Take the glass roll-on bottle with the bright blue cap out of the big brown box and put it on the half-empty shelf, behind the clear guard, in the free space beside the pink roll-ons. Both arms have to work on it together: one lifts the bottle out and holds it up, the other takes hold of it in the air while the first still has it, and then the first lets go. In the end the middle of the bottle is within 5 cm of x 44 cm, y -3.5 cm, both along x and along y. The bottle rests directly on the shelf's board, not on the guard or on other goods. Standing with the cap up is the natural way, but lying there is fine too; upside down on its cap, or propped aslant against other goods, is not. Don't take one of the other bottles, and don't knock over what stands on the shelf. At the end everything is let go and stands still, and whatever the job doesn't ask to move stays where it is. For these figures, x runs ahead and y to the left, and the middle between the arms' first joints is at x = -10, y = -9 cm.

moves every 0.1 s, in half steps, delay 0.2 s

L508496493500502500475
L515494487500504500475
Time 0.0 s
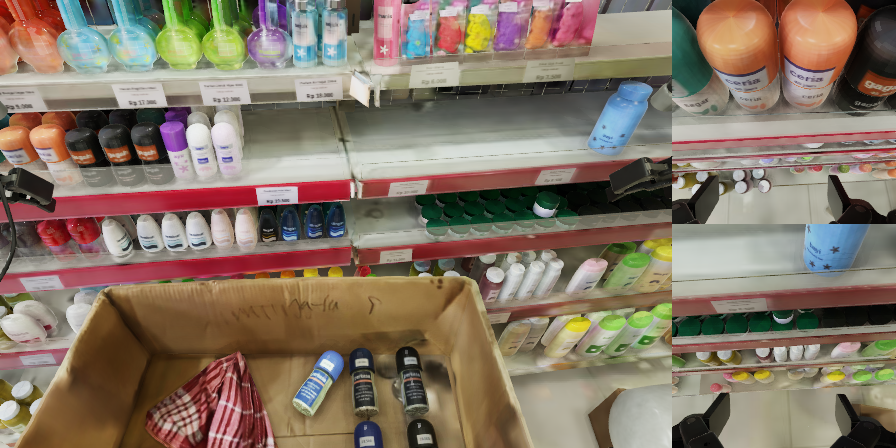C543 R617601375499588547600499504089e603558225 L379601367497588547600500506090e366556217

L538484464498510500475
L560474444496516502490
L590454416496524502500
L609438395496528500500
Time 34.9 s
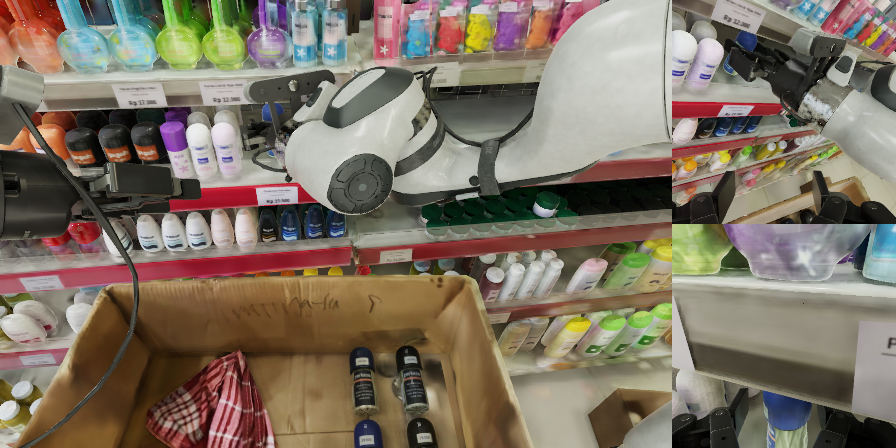C543 R469588412460527587591501542062e588532301 L456573341564550559575443467068e341566214

R504496504
R506494504
R504494504
R504494504
R506494504
R508492495
R513488485
R527480458
R540470432
R558454401
R574442380508504501500
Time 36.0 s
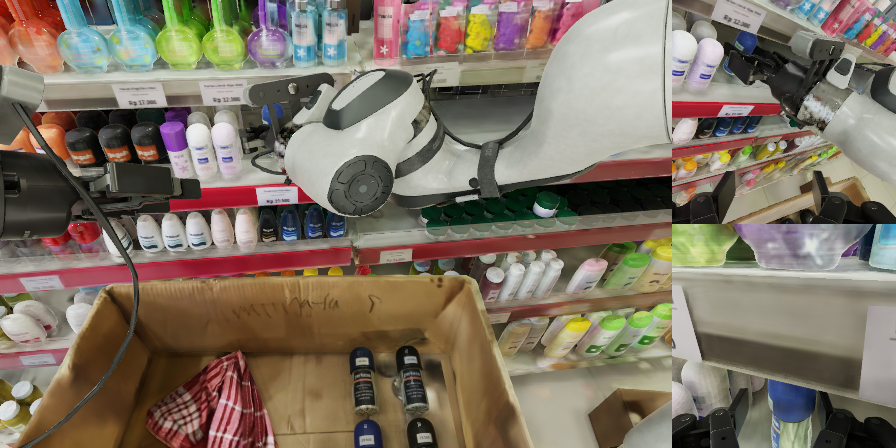C543 R468589409459529586590502543062e589531298 L456573341564550559575443467068e341566214

R582438379508506501500
R585440385510506501500
R580448407508506501500
R573458426508506501500
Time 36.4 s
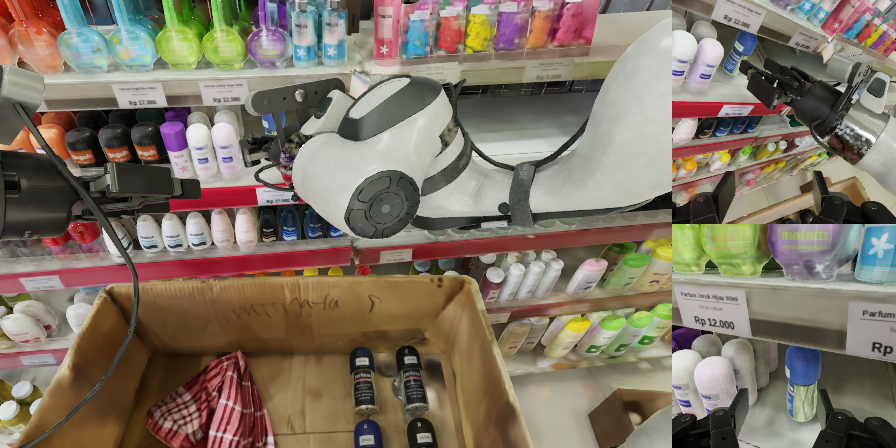C543 R473584392458530586590501543062e594530283 L456573341564550559575443467068e341566215

R561468450506504500500
R548474467506504502500
R537480482
R531482492
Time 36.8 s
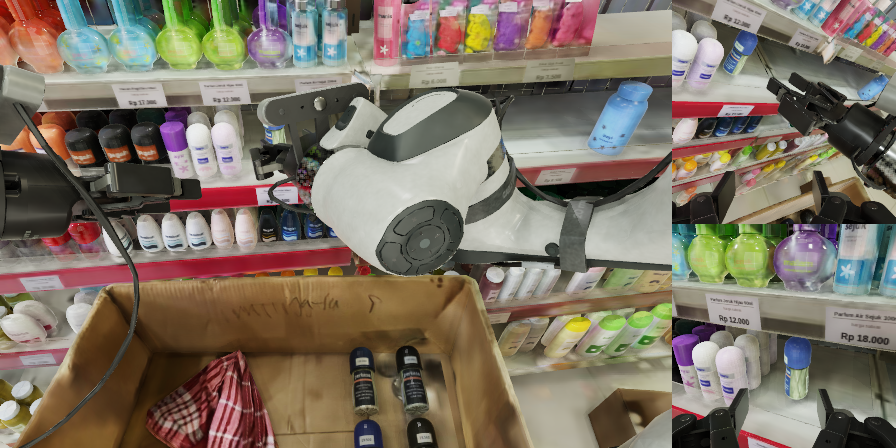C543 R479581383459528587591500542062e599531271 L456573341564550559575443467068e341566215

R524484496
R522482495
R522482495
R520482495
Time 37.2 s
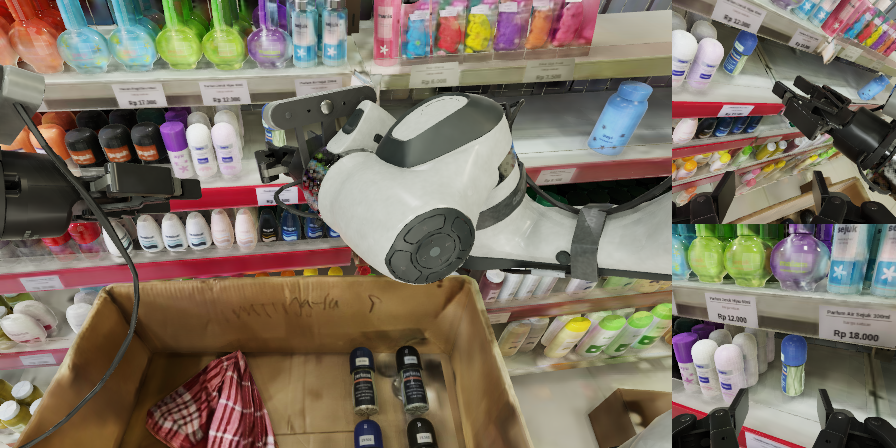C543 R480581382460528587591500542062e601531269 L456573341564550559575443467068e341566215

R520482495
R520482495
R520482495
R520482495
R518482493
R516486493
R510492495
R506496496
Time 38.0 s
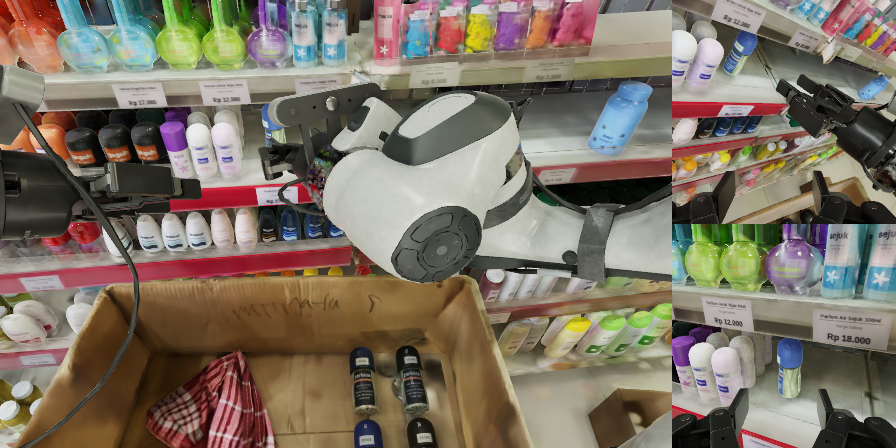C543 R482579382460527588591500541062e602532268 L456573341564550559575443467068e341566215

hold
hold
hold
hold
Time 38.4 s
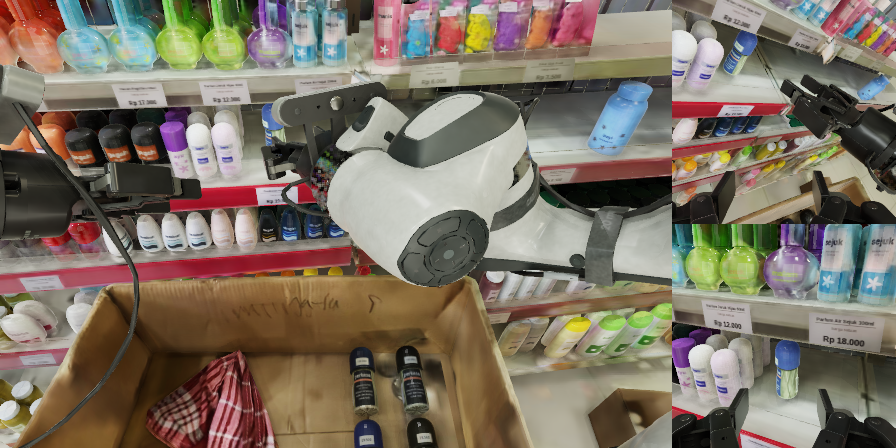C543 R483578382460526588591500541062e602532267 L456573341564550559575443467068e341566215

hold
hold
hold
hold
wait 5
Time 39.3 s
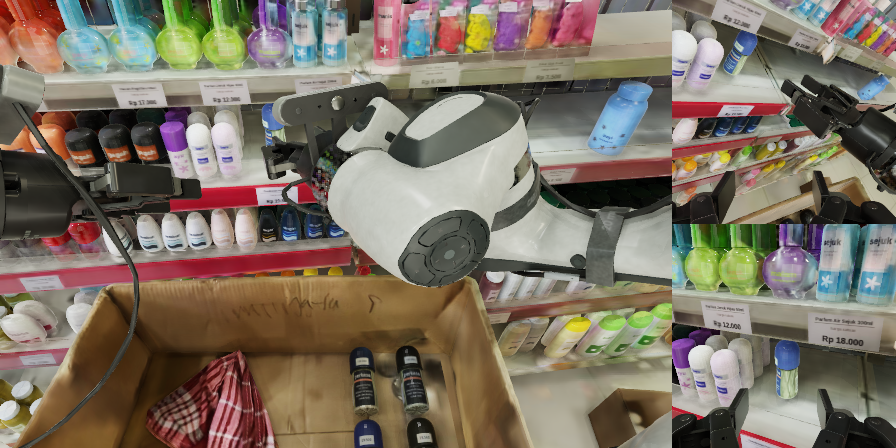C543 R483578382460526588591501541062e603532266 L456573341564550559575443467068e341566215

done
